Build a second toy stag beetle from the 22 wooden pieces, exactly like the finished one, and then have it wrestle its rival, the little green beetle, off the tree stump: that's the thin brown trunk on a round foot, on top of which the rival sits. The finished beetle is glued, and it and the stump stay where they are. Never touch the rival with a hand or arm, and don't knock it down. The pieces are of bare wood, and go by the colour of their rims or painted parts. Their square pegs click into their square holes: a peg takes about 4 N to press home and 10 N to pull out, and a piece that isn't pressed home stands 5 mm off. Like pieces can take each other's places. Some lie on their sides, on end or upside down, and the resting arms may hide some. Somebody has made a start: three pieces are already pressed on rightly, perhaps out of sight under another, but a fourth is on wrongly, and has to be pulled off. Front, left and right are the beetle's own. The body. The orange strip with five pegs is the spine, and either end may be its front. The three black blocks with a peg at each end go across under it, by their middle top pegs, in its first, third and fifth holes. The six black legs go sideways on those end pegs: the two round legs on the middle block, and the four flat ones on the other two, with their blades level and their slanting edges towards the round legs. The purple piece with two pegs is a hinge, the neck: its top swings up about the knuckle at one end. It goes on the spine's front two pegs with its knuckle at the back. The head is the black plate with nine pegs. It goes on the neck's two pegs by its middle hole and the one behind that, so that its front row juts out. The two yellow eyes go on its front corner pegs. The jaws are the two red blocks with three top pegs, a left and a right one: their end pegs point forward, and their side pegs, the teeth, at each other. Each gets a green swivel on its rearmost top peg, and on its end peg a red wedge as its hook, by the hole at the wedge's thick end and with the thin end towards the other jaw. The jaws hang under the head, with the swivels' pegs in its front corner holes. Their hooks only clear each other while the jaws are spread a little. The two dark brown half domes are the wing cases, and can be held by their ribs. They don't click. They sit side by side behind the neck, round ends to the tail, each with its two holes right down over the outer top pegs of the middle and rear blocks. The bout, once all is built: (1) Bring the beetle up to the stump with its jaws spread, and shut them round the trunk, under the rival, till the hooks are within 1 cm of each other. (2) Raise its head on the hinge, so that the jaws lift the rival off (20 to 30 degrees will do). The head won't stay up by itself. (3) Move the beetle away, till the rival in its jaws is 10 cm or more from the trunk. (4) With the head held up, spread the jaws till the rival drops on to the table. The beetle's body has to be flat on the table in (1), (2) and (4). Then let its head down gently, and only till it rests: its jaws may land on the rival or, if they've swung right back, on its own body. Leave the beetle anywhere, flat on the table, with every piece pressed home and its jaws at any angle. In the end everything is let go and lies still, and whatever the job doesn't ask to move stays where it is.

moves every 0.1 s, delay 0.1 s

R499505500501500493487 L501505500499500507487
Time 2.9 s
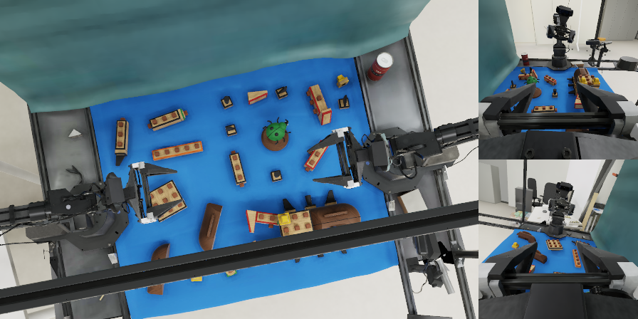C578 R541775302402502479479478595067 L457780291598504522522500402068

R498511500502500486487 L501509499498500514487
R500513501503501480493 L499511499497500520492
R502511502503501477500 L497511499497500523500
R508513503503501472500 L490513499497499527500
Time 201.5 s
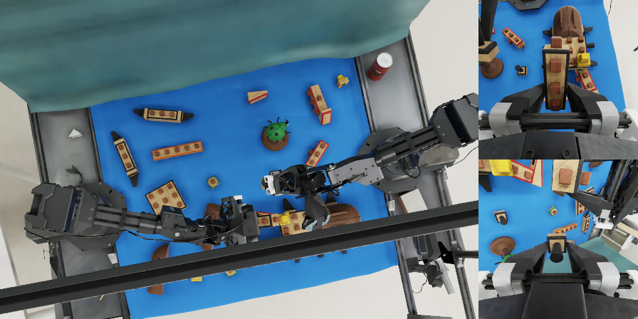C578 R517789294436577508425440474031 L508805270568571517517508402031

R541485453484491514490
R539489458484491512490
R519502469488493508490
R501513477493494505490
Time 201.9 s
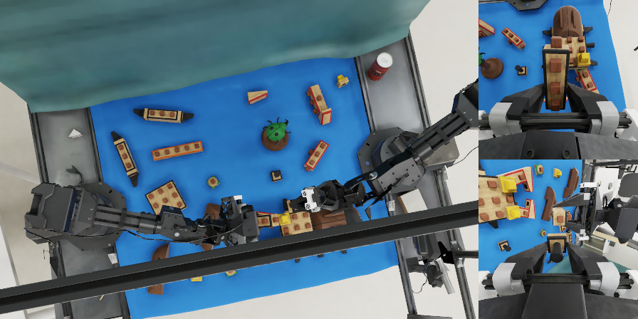C578 R532782279424563486439422484031 L508805270568571517516508402031

R486523489498497502490
R481525493
R484519496
R490514497
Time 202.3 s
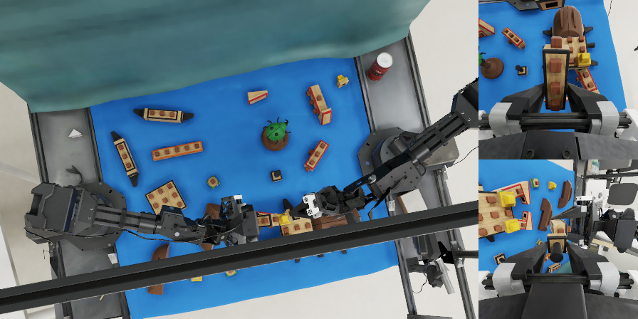C578 R530786275421558480443419485031 L508805270568571517516508402031

R495510496 L500498501
R496509496
R495510497
R496510497
R495509497 L500502499
R495509497
R495510497
R496510497
R496509497
R496510497
R496509497
R495509496
R495510497
R496508496
R495508497
R495508496
R496509496
R496509496
R495508497
R496509497
R496509497
R495508496
R496508496
R493508495501501497490
R490507495501501496490
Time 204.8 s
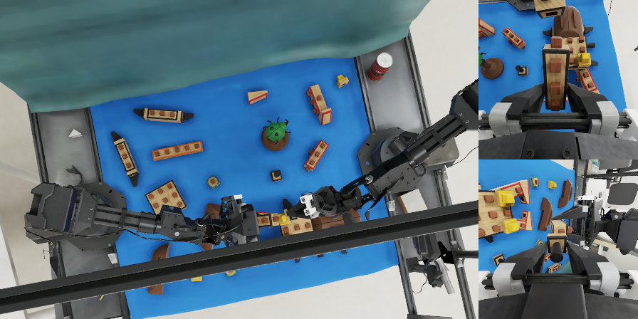C578 R529787275421559480443419485031 L508805270568571517516508402031

R487504494500502497490
R488501494
R487501494499501498490
R486502494499502497490
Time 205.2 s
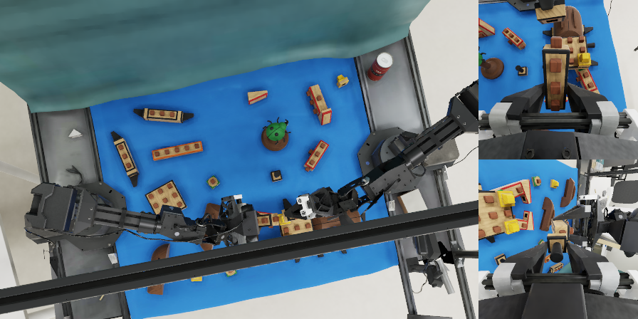C578 R528788275423561481441421486031 L508805270568571517516508402031

R485503495500502497490
R486505494
R486504493
R488504494
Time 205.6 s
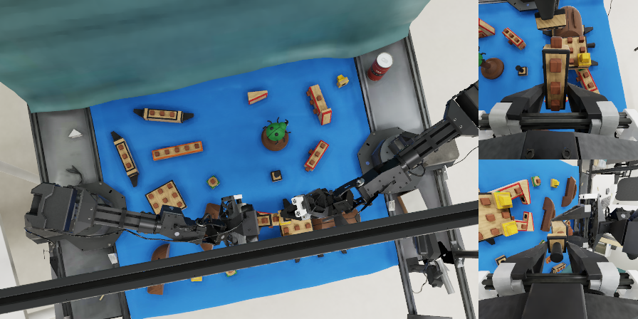C578 R525788275424563483438422488031 L508805270568571517516508402031

R488504494
R489505495
R490504493
R492501491
